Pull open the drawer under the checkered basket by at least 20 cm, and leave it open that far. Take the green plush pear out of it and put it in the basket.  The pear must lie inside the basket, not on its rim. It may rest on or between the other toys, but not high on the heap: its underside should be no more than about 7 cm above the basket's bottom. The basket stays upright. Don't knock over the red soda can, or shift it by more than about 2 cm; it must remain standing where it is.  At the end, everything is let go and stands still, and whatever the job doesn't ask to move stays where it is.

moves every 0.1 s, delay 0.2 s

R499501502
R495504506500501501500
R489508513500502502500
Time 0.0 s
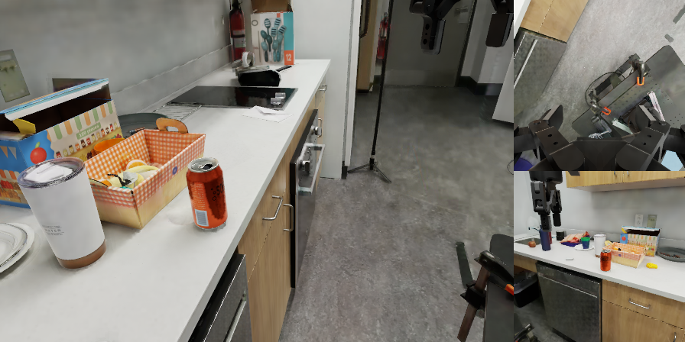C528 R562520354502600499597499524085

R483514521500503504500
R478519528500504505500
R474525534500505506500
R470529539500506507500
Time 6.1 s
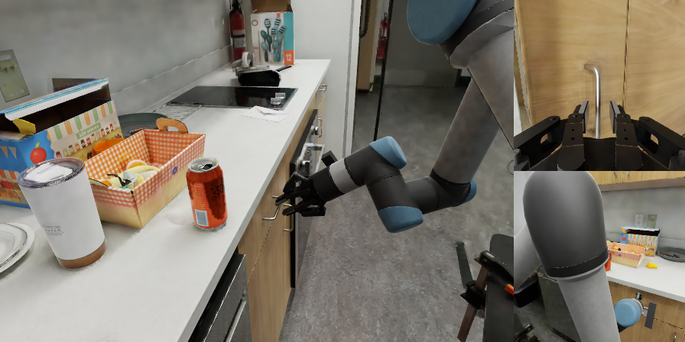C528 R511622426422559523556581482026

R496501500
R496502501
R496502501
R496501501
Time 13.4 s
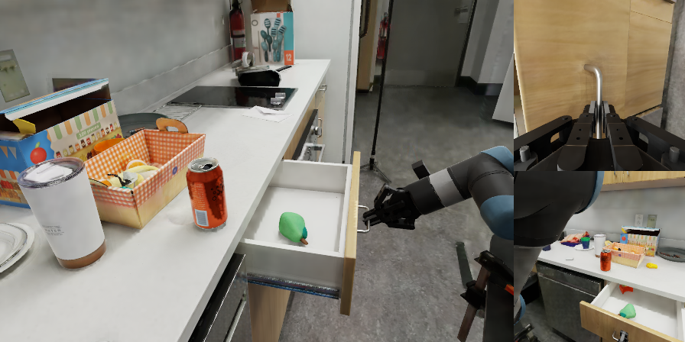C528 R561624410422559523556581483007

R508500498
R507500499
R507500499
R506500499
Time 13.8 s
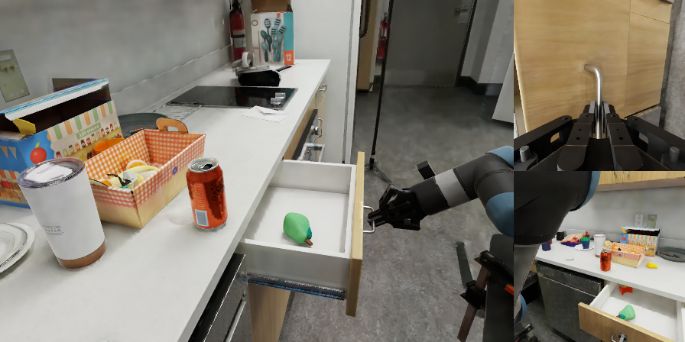C528 R564624409422559523556581483007

R506500499
R506500499
R506500499
R505500499
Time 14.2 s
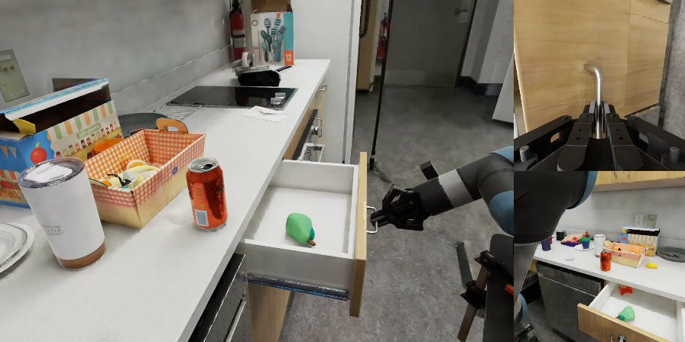C528 R566624409422559523556581483007

R504500500
R504500500
R504500500
R505500499
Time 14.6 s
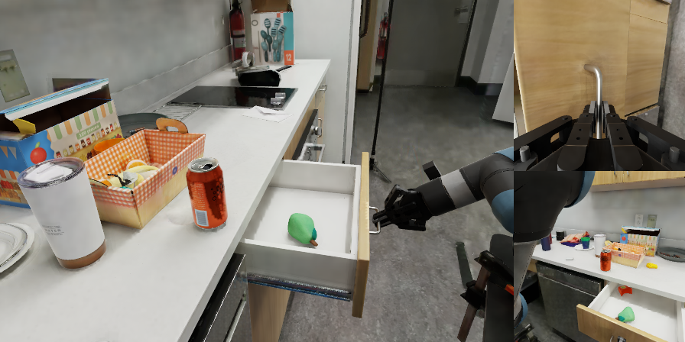C528 R567624409422558523556581483007

R505500499
R505500500
R504500500
R504500500
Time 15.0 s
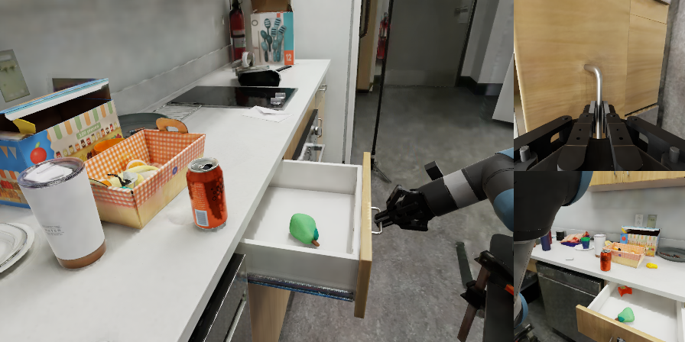C528 R568624408422558523556581483007

R505500499
R504500500
R503500500
R502500500
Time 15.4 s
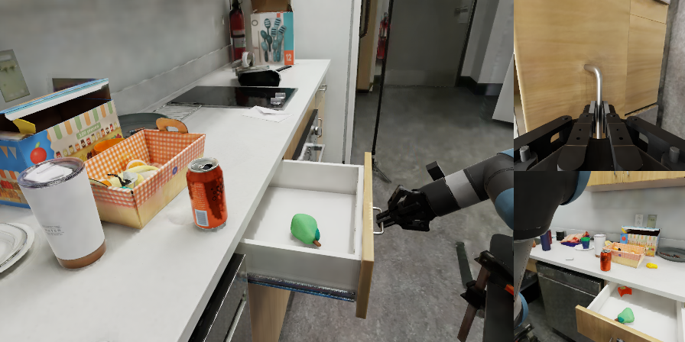C528 R568624408422558523556581483007

R502500500
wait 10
R502500500500500500519
R502500500500500500519
R504499500500500500533
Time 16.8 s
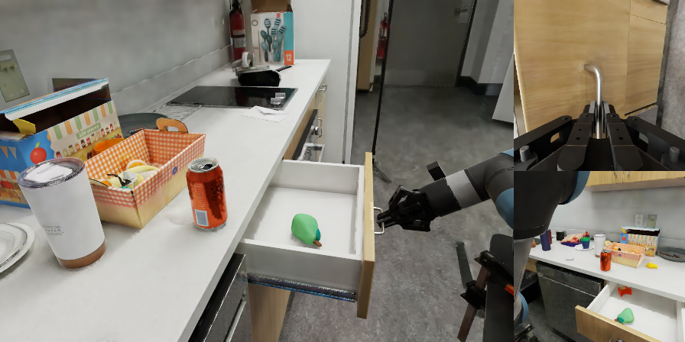C528 R569624408422558523556581482007

R506496500501500500521
R510493498501500500540
R512491497501500500540
R513490497500500500540
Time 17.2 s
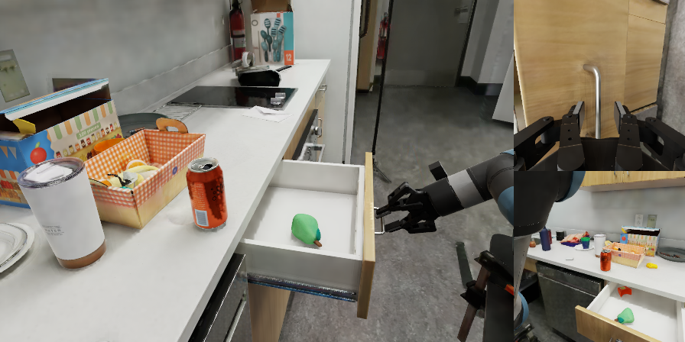C528 R570623408422558522556581483038

R509488499500500500531
R506485500500500500519
R503484500501500500506
R503485499501497493500
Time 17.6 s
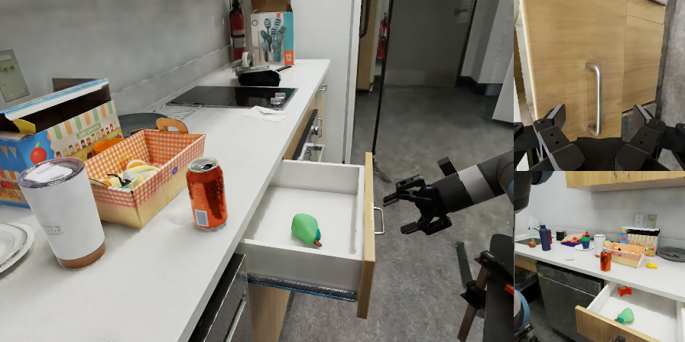C528 R574620407422558522556581482081

R503486499501494487500
R502486499501490482500
R501486500501489482500
R500486500501489481500
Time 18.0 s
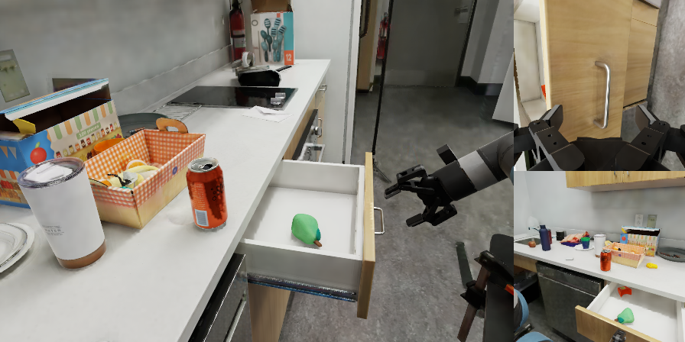C528 R575615406427566519564575485085

R500486500501490481500
R500486500501490481500
R499486500501489481500
R499486501501489481500
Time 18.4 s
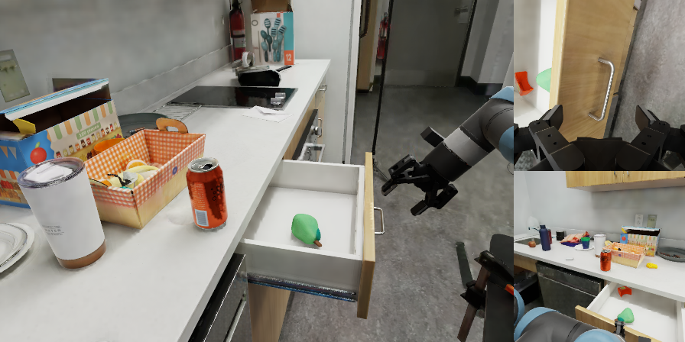C528 R575610406443582510582557495085

R498487500501489481500
R498487501501489482500
R497486501501489482500
R497486501501489482500
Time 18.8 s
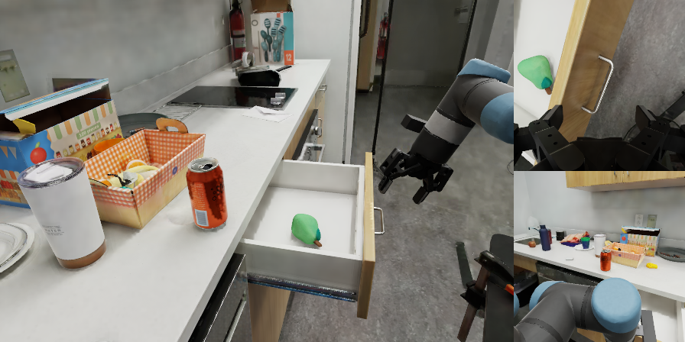C528 R575606405464593503593536507085

R496486501501489481500
R496486501501489481500
R496486501501489481500
R498491500501493488500
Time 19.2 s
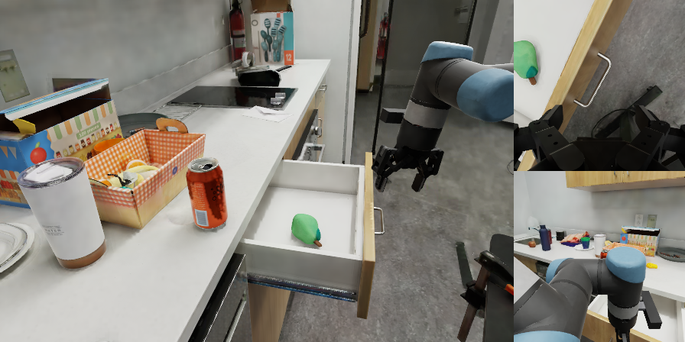C528 R574601405487599500597513520085

R499496500500497495500
hold
hold
hold
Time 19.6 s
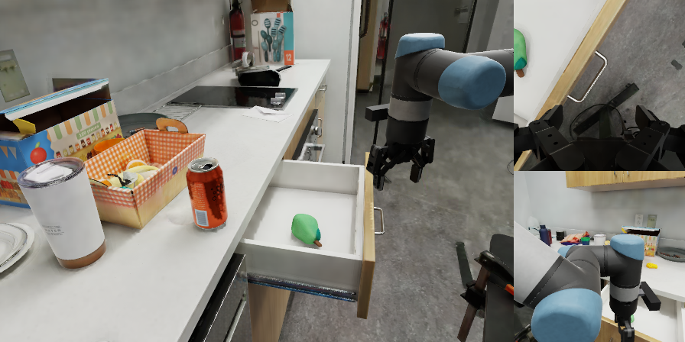C528 R573598405500600500596500528085

R486500505
R452501513
R408506518
R377513511
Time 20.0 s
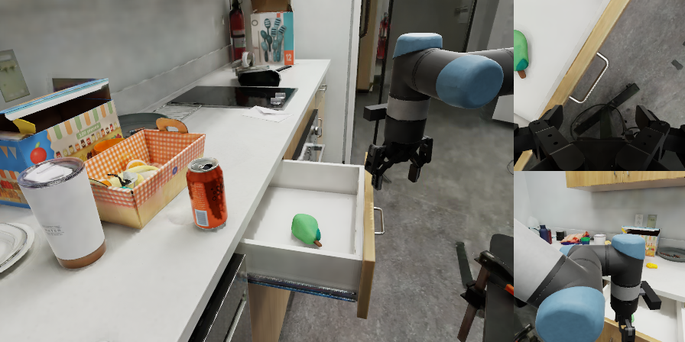C528 R570598407500600500596500528085

R375518498
R407516490
R455509492
R488503497
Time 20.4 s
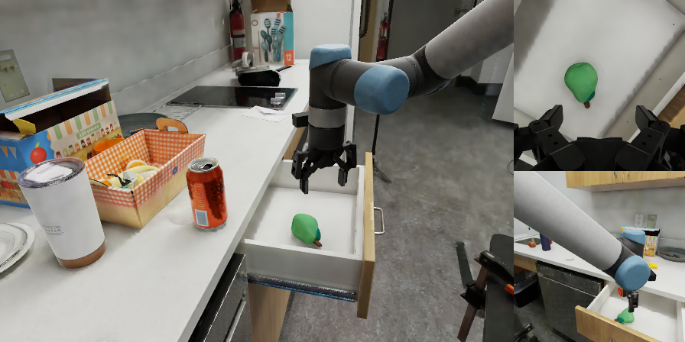C528 R530603410500600500596500528085

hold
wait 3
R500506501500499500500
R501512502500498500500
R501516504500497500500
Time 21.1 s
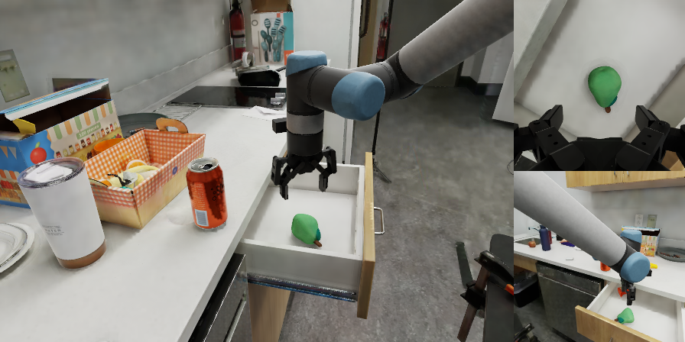C528 R523604409500600500596500528085

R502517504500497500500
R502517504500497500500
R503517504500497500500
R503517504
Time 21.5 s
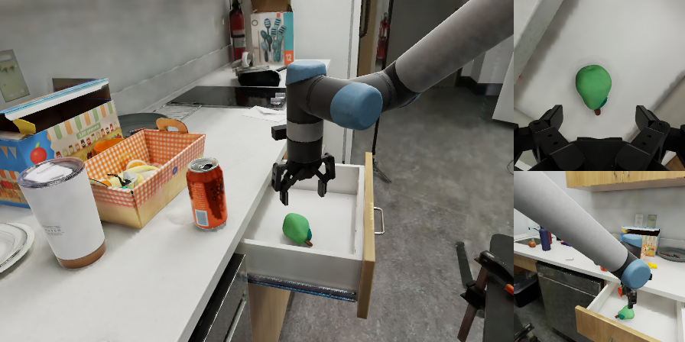C528 R523609410500600500595500531085

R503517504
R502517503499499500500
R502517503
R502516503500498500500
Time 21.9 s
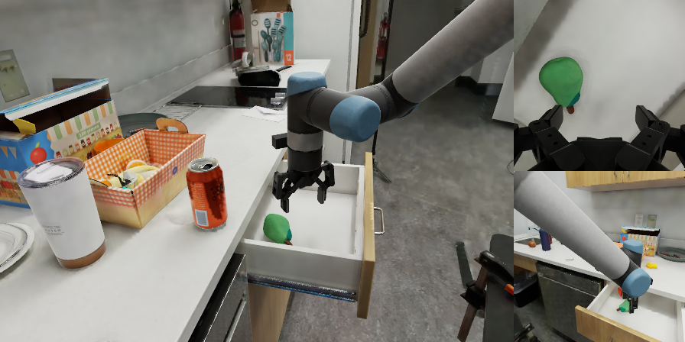C528 R523615412500600500594500534085

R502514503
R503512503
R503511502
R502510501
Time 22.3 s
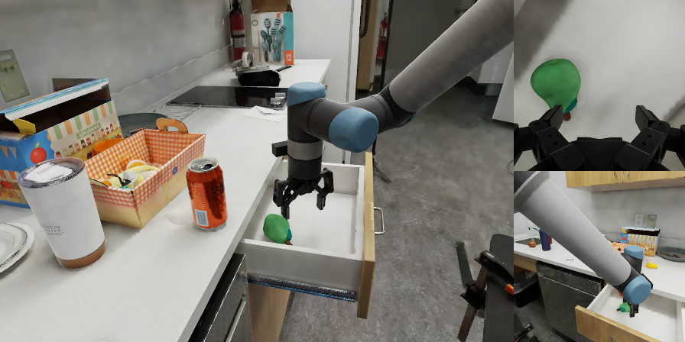C528 R523620413500600500594500535085

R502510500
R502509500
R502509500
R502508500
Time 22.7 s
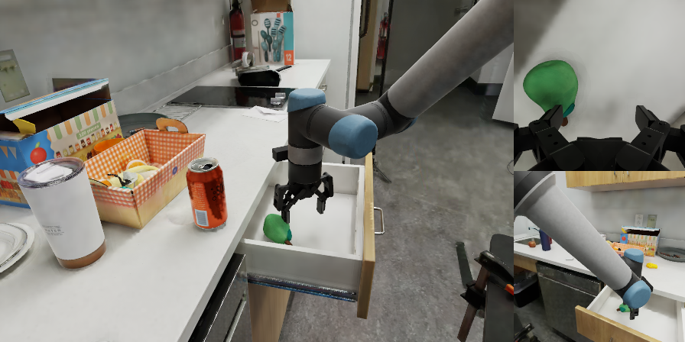C528 R523623413500600500594500535085

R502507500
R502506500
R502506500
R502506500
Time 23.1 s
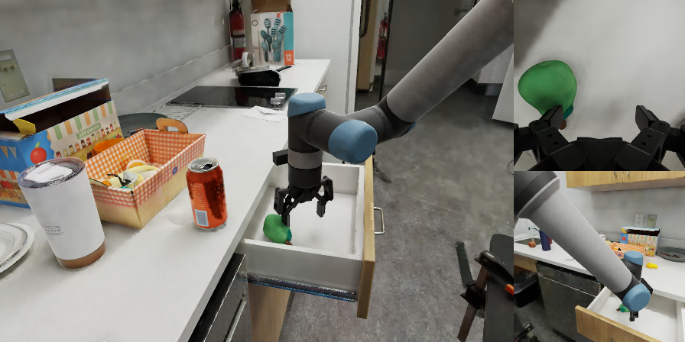C528 R523626413500600500594500535085

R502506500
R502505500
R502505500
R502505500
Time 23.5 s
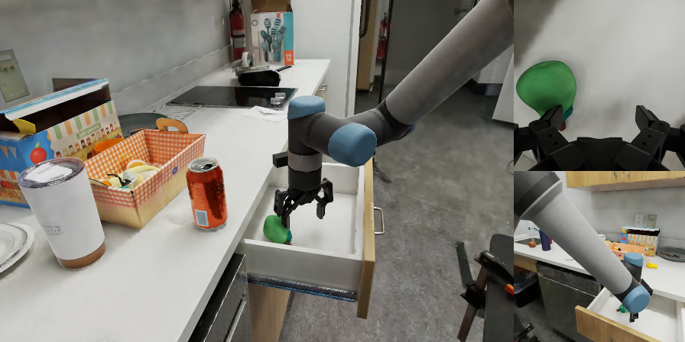C528 R523627413500600500594500535085

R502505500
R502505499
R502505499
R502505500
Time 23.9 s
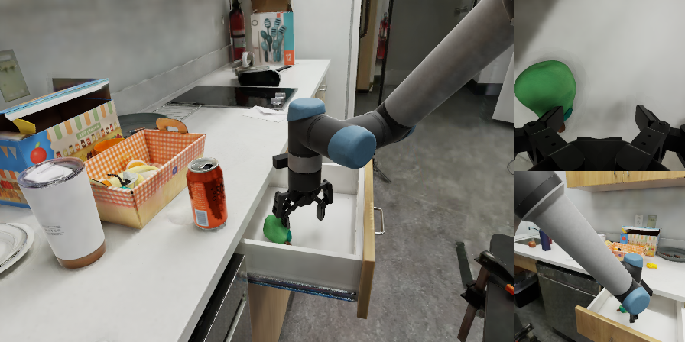C528 R523628413500600500594500535085

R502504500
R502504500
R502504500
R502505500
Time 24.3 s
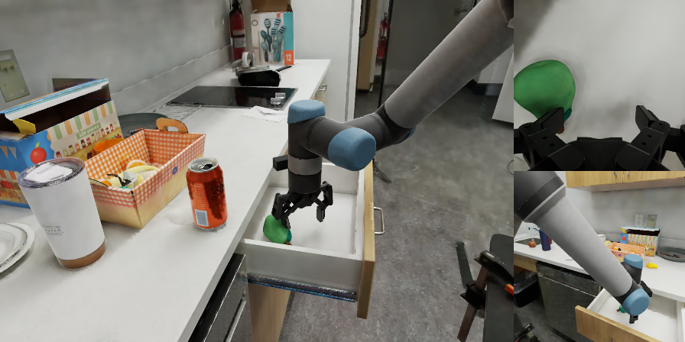C528 R523629413500600500594500535085

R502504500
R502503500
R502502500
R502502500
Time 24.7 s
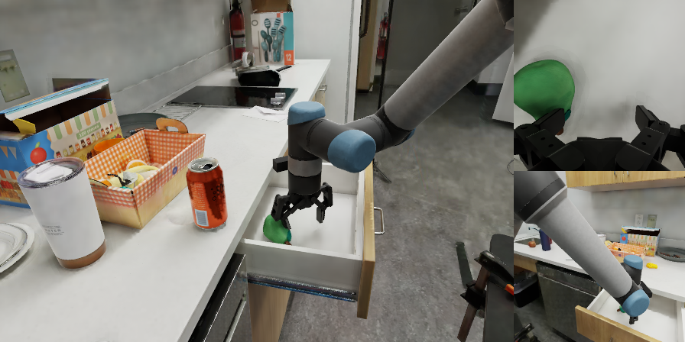C528 R523630413500600500594500535085

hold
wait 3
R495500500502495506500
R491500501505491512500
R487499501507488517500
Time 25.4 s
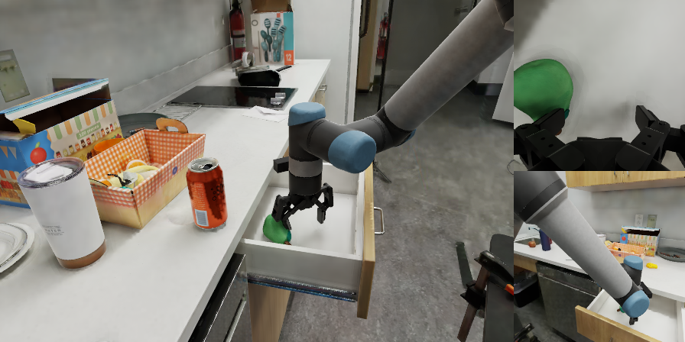C528 R524631413499600500593501536085

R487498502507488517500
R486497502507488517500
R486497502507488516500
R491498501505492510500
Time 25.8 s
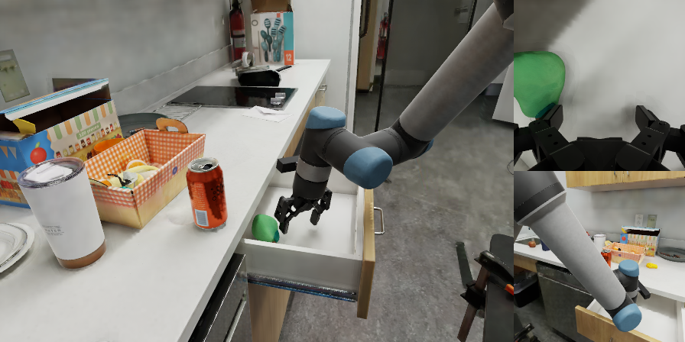C528 R520631414480598507586514549085

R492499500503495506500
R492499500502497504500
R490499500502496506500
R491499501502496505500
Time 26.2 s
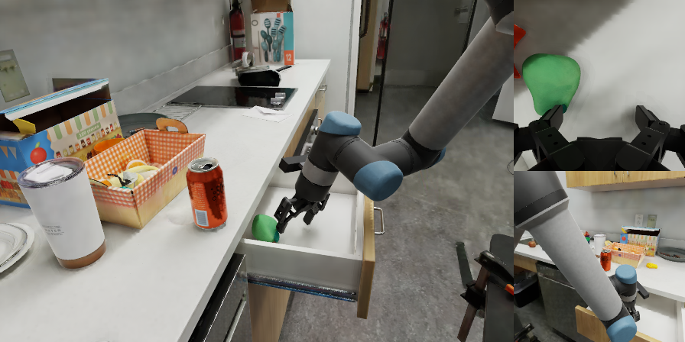C528 R516631414467594510578521558085

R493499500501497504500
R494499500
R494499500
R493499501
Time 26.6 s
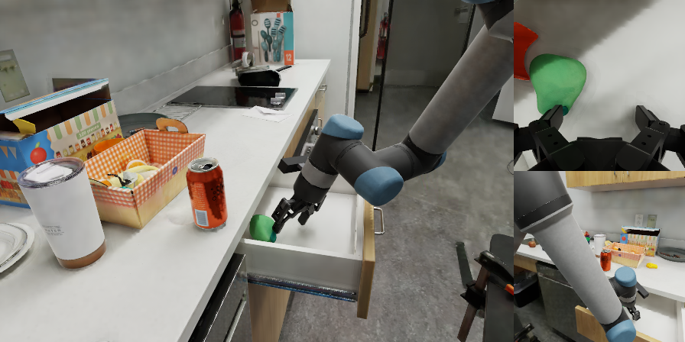C528 R513631414461592511575524562085

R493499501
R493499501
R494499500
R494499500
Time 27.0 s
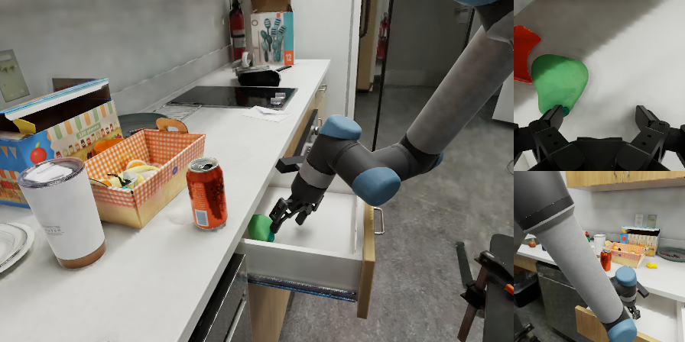C528 R512631414461591510574525562085

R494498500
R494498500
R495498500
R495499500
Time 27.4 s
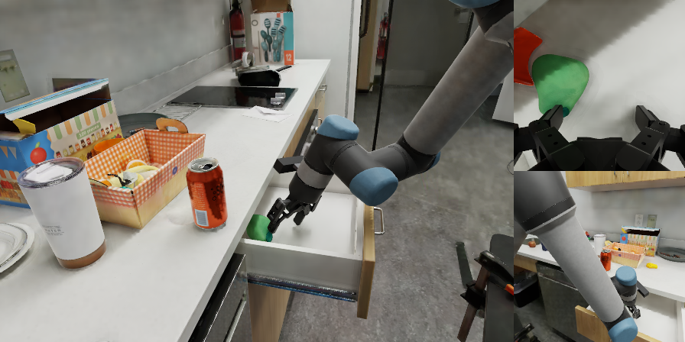C528 R511631415461591510574525562085

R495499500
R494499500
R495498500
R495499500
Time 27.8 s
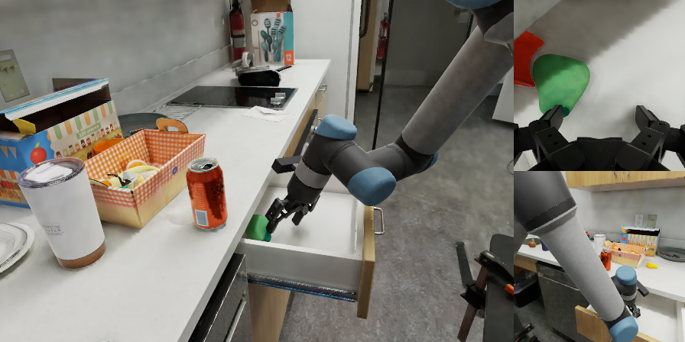C528 R510631415461591510574525562085

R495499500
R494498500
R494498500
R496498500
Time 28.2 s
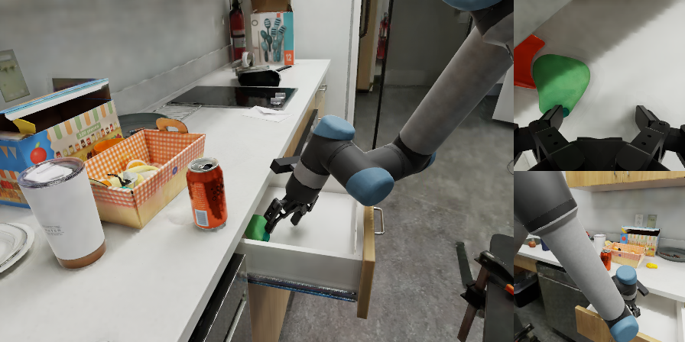C528 R509631415461592510574525562085

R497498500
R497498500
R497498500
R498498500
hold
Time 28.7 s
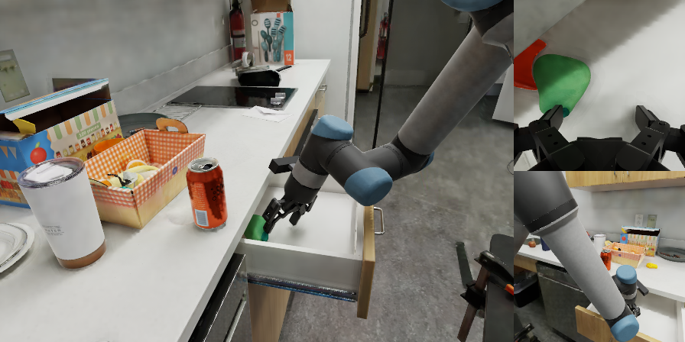C528 R508631415461592510574525562085

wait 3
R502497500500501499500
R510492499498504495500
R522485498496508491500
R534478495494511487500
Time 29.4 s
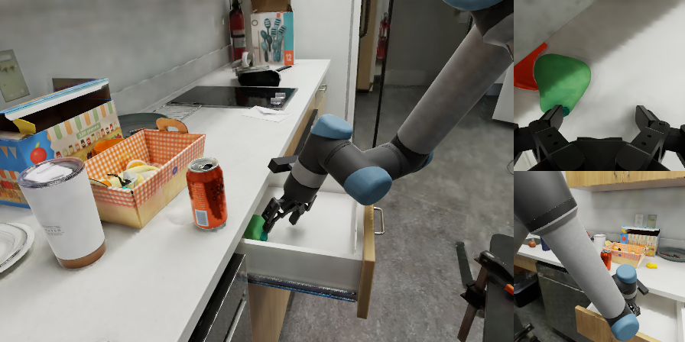C528 R508630415462592510575524561085

R543472492493512485500
R549469488492512483500
R551468485493512483500
R548470484494511484500
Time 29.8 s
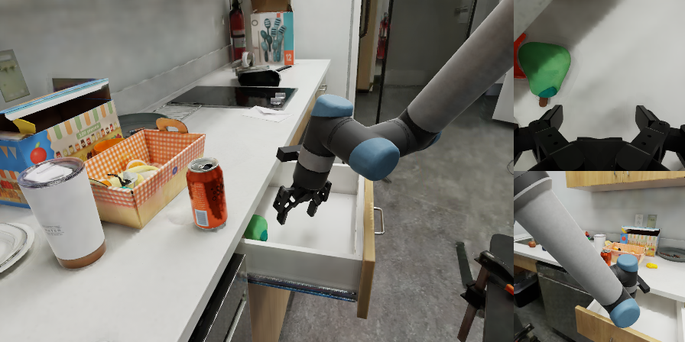C528 R520622412479597507586515549085

R540474486496509487500
R526483490497506491500
R513493496499503496500
R504499499
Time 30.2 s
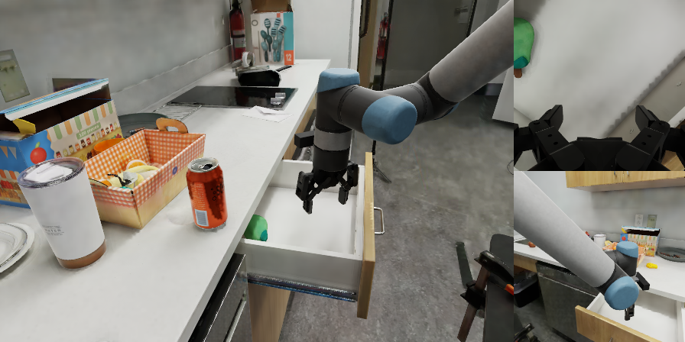C528 R536611406498600501593502538085

hold
hold
hold
R504500499
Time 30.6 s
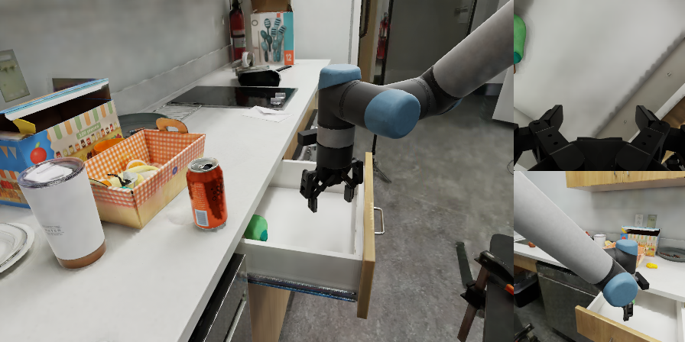C528 R538610406500600500593500536085

R507500499
R509500498
R508500498
R507500498
R507501499
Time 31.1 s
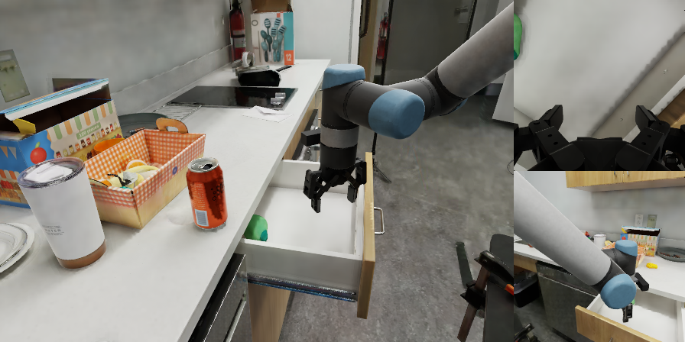C528 R540610405500600500593500536085

R508501499
R508500498
R511500497
R514500497
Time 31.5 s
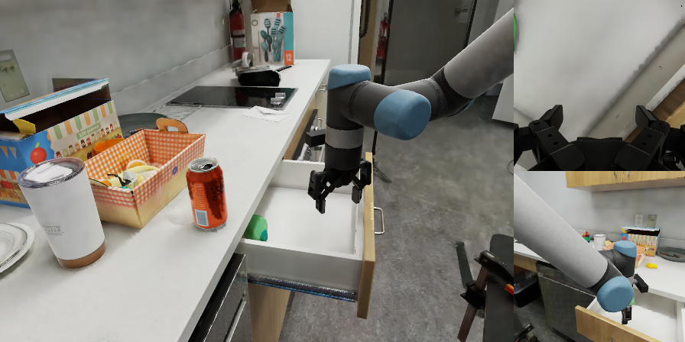C528 R542610404500600500593500536085

R517501496
R517500496
R517500496
R516500496
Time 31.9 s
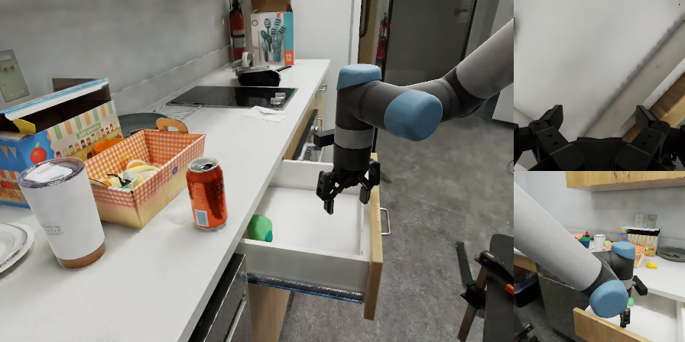C528 R547610403500600500593500536085

R511501497
R510501498
R510501498
R512500497
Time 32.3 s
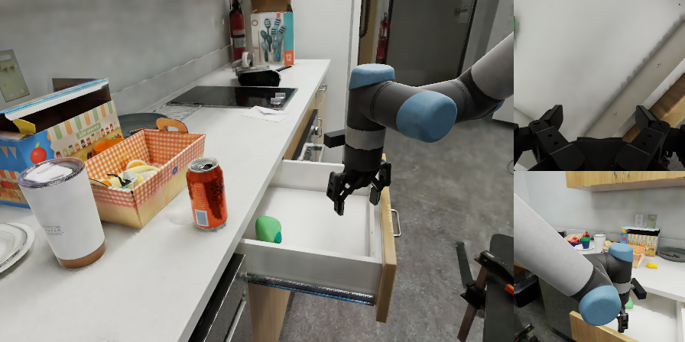C528 R551610401500600500593500536085

R511500497
R511501498
R510501498
R508501499
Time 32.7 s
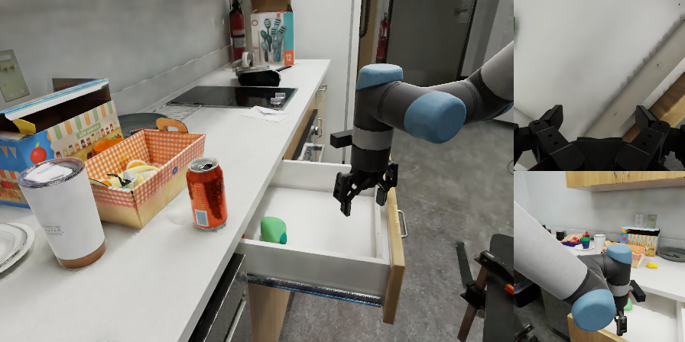C528 R555610400500600500593500536085

R507500498
R506500499
R507500498
R506501499
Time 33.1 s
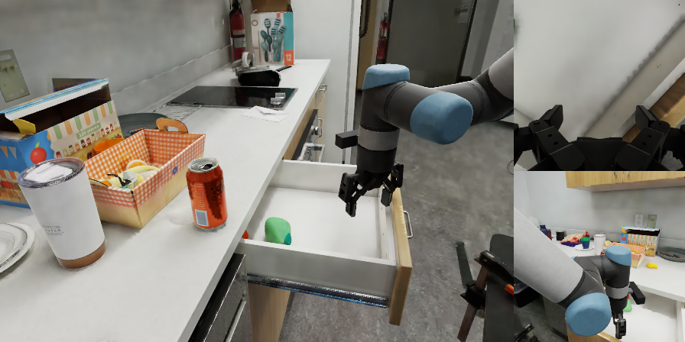C528 R558610400500600500593500536085

R506501499
R505501499
R505501499
R505501499
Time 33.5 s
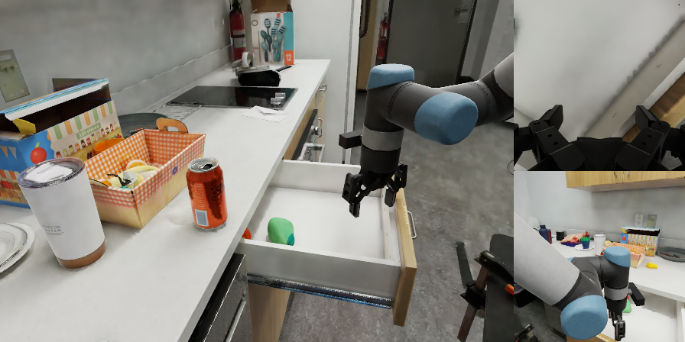C528 R559610399500600500593500536085

R504501499
R504500499
R504500499
R504500499
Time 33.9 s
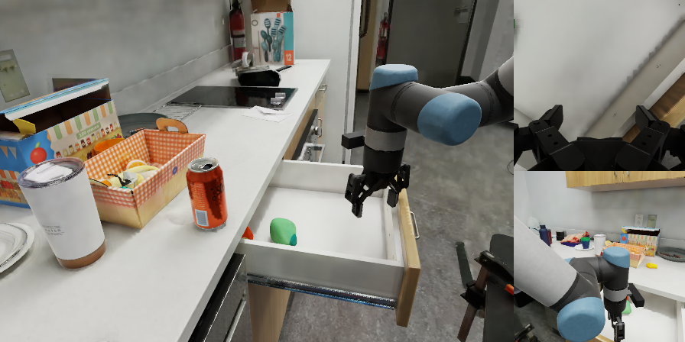C528 R560610399500600500593500536085

R504501499
R504501499
R504501499
R504501499
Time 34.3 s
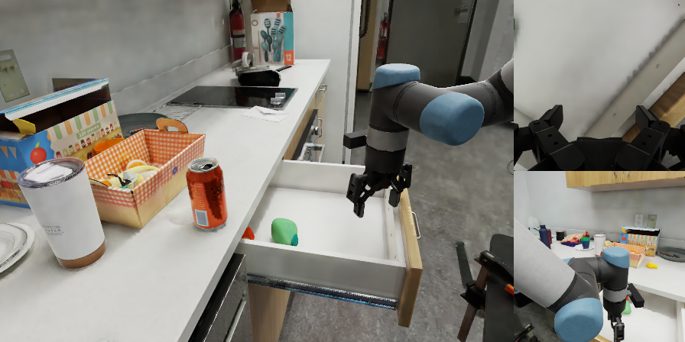C528 R561610399500600500593500536085

R504501499
R504501499
R503501499
R502501500
